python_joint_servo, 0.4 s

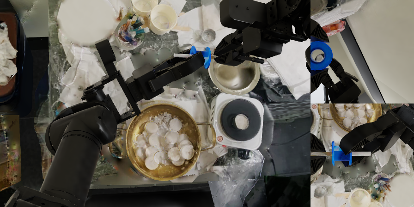R joints -44 -35 67 -108 8 62 66, 398 -80 200, -4 29 -95, 100 -4 -5, 7. L joints -11 8 -24 -49 56 14 -67, 401 -27 185, 41 -88 25, -48 2 88, 47. Camera 160 190 877, 19 -17 -97, -3 -99 17
right.servo_j([-0.767, -0.618, 1.164, -1.883, 0.144, 1.076, 1.153])
right.gripper.move(0.007)
left.servo_j([-0.199, 0.135, -0.425, -0.859, 0.972, 0.238, -1.178])
left.gripper.move(0.047)

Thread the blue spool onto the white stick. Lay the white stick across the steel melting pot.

right.servo_j([-0.768, -0.615, 1.167, -1.881, 0.148, 1.077, 1.152])
right.gripper.move(0.000)
left.servo_j([-0.219, 0.137, -0.476, -0.819, 1.016, 0.196, -1.186])
left.gripper.move(0.072)
